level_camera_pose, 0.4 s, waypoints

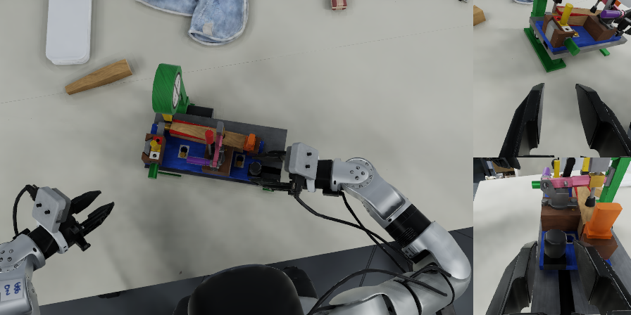R 36 828 198, -95 26 14, 15 2 99, 34. L -229 816 139, 64 43 64, 76 -25 -60, 30. Camera 926, 0 97 26, 100 0 0
R509707299405526514515502599034 L443704285564543564576475440030

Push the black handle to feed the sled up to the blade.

R509706300405526515515501599035
